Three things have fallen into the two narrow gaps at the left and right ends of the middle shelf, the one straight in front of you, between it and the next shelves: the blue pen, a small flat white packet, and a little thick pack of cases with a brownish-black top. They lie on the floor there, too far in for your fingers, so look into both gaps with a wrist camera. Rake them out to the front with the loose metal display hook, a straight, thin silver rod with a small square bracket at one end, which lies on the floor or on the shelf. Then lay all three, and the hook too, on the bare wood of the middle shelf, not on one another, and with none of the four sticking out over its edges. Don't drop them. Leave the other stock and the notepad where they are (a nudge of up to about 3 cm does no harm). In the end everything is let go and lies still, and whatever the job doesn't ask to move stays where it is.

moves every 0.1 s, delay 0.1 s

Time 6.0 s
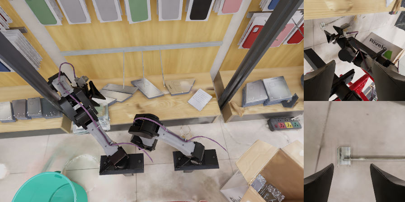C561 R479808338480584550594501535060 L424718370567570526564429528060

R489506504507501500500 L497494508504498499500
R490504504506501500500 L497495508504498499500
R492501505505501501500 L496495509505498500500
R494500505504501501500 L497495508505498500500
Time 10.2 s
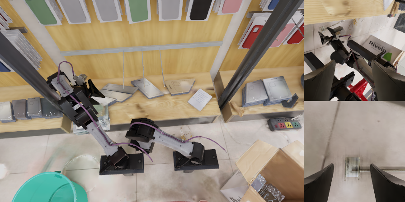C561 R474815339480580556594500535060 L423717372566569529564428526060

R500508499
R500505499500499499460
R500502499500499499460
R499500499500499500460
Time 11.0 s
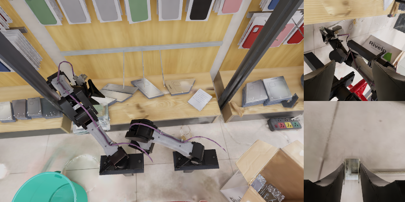C561 R474817339480580556594500535026 L423717372566569529564428526060

hold
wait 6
R497489500
R493478502
R505472503501499497490
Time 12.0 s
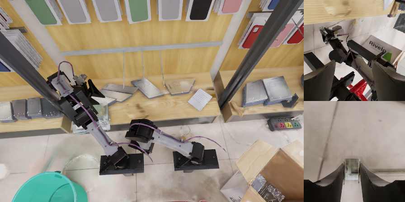C561 R475817339483581555594497535026 L423717372566569529564428526060

R515467506503500496490
R529470506505500492490
R538475507506500489490
R542477508507500488490
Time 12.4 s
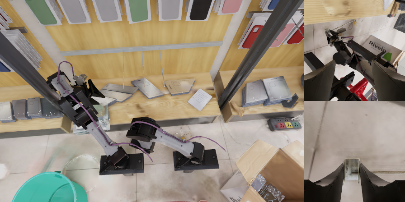C561 R481811338486582556593491535026 L423717372566569529564428526060

R529480509506501491490
R527477511507499491490
R528473511508498490490
R535470511508497488490
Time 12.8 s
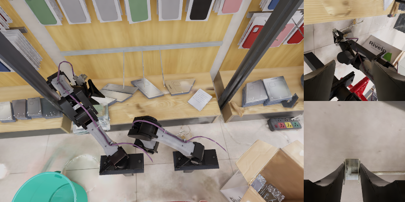C561 R493807338496581559591478536026 L423717372566569529564428526060

R539468512508494485490
R539465512508492483490
R529469512507492486490
R523468513507489485490
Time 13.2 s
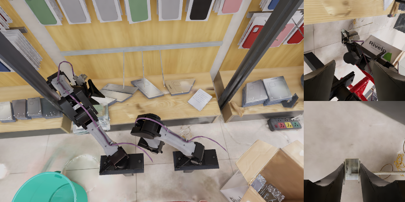C561 R504800340504577563584463540026 L423717372566569529564428526060

R522467513506487483490
R519465515505483482490
R514465516505481482490
R507467517504479482490
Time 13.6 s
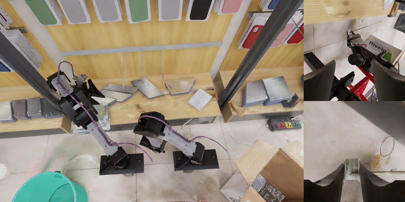C561 R509792343506575566571450550026 L423717372566569529564428526060

R501469518504478483490
R496470519504477484490
R493471518504476484490
R489472518503476485490
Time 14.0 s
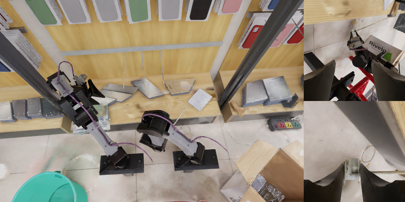C561 R508786346501573569549440563026 L423717372566569529564428526060

R487473518503476485490
R484475518503475486490
R480476518503475487490
R477476518503474488490
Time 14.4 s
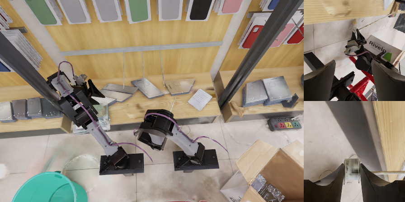C561 R504781350496571570527433569026 L423717372566569529564428526060

R473476519504474490490
R470476520504474491490
R470476519505474490490
R469476519506474490490
